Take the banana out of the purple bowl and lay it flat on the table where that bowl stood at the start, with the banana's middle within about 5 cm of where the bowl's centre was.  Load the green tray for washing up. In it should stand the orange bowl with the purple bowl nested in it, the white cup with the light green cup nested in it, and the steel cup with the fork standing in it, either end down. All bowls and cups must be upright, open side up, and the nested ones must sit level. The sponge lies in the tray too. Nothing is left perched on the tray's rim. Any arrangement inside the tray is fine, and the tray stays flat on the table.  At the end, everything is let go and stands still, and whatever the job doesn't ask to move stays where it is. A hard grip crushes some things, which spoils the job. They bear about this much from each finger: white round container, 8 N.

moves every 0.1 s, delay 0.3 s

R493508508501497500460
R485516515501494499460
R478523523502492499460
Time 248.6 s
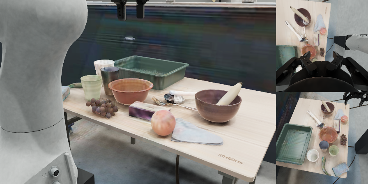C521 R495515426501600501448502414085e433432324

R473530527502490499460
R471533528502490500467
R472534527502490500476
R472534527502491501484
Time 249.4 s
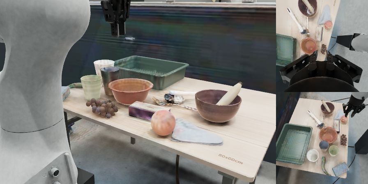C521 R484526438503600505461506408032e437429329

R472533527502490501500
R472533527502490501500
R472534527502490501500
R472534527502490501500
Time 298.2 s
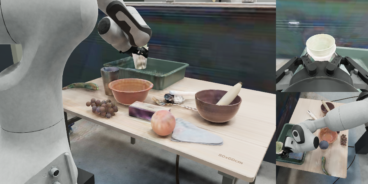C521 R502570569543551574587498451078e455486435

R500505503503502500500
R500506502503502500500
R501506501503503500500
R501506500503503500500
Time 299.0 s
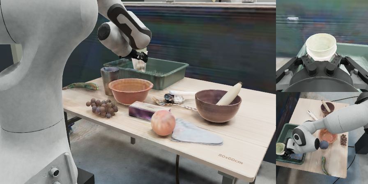C521 R501575568543552574587498451078e455489435

R501502501503503500500
R501501502503503501500
R500500502502503501500
R500500502502503501500
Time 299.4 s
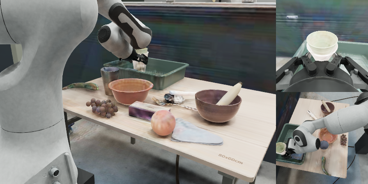C521 R501577567542551575587498451078e455490435

R500500502502503501500
hold
hold
R501501499
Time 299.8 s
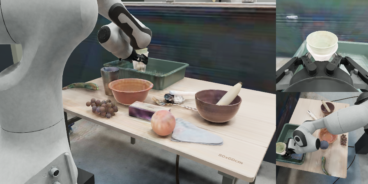C521 R501577567543551575587499451078e455490435

R501501498
R501501498
R501500498
R501500498
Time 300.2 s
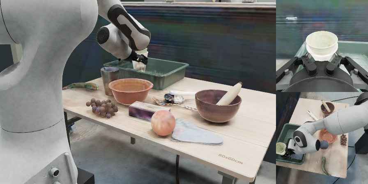C521 R501577568544550575586501449078e454490435

hold
hold
hold
hold
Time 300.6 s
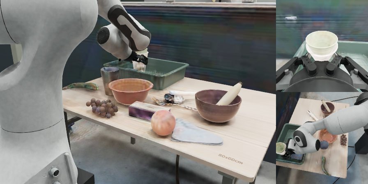C521 R501577568544550574586500449078e455490435

R499498499
R499498499500500500506
R500498499500500500506
R500498499500500500505
R500498499
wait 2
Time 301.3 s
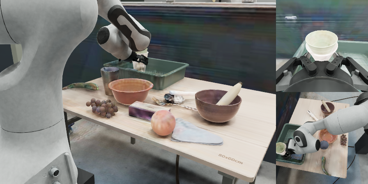C521 R501578567544550574586500449085e455490435

hold
hold
hold
hold
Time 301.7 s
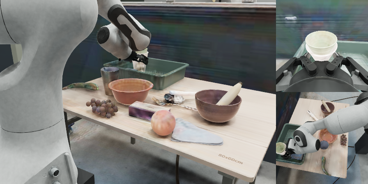C521 R501577567544550574586500449085e455490435

R498499497
R496497494
R494496492
R493495490
R492494489
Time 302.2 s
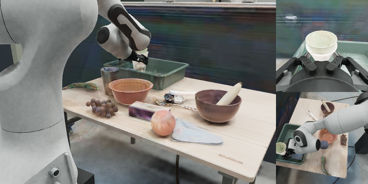C521 R501577567544551574586499450085e454489435

R492494488
R489492481
R486489474
R483487468498503503500
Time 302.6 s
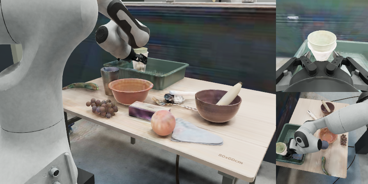C521 R500576565544551574587498450085e453486435

R481485463496504504500
R481484459492506506460
R483484456489508507460
R485486457487508508460
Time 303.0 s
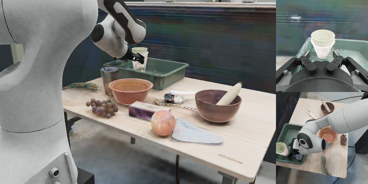C521 R495574559543552574587498451085e449478432

R490487466489506506460
R491488469490506506465
R494491475492505505474
R491489470489505507483
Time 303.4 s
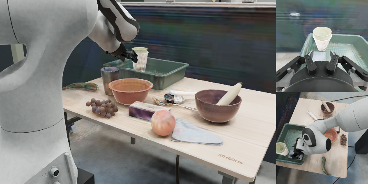C521 R489570549544561566584498446060e443469428

R488486466487506508491
R486483461485508510500
R485479458484508511500
R486477456484508512500
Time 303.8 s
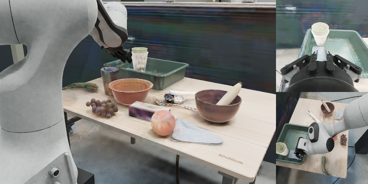C521 R486569542544569557581496442030e442461423

R487479456485508512500
R488481456485508513500
R488483457485509513500
R488484459486509513500
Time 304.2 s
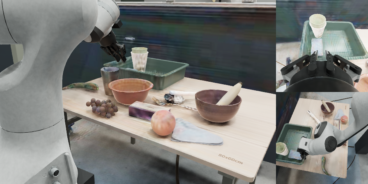C521 R479565531541581541577493437030e450449414

R489484461486510513500
R489485463487510513500
R490485465488510513500
R495489476492508511500
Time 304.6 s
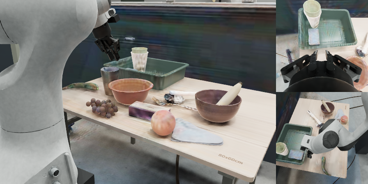C521 R473561518534591524574490433030e453441406

R496491480493508510500
R498493483493508510500
R498494485494508510500
R499494489495507509500
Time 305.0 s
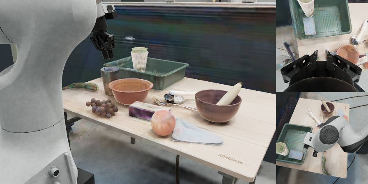C521 R468557507526596509570487430030e454437400

R501498493496507508500
R502502496496507508500
R503504498497507508500
R504505501497507508500
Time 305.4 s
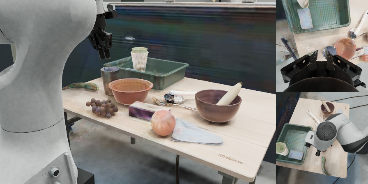C521 R465556500520598499568486428030e454435398

R504506503497507508500
R504507504497507508500
R504506507498506506500
R505505511500505505500
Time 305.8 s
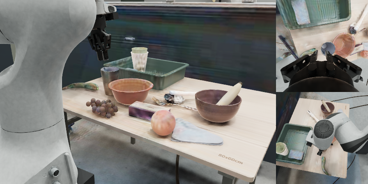C521 R464557496515599493567485427030e455435397

R506504514501505504500
R506504515501505504500
R507503515501505503500
R507503516501504503500
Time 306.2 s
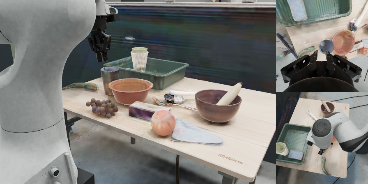C521 R464558494511599489566484426030e455435397

R507503515501503502500
R505503511501502502500
R502502507
R500501503
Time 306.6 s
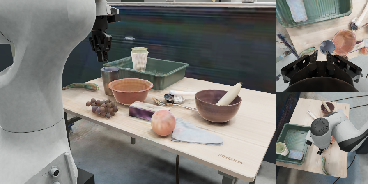C521 R464558495509599489564486425030e456436398

hold
R499498498
R499498498
R499498498
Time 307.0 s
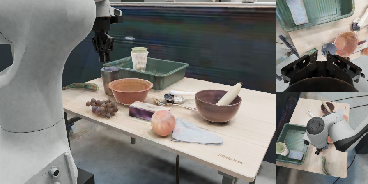C521 R465559498508599490563487424030e457437400

R499498498
R499498498
R499498498
R499498498
R500498497
R500498497
R501499497
R501500497
R501500497
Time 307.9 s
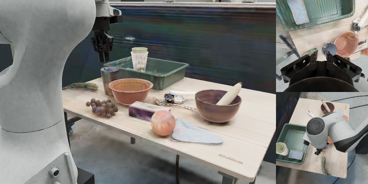C521 R465559498508599490564487424030e456437401

R501501498
hold
hold
hold
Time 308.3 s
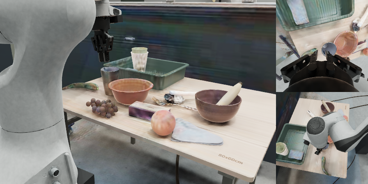C521 R465558498508599490563487424030e456437400

hold
R500509500
R501516499
R501520500
R501522502
R501522505
R502521506
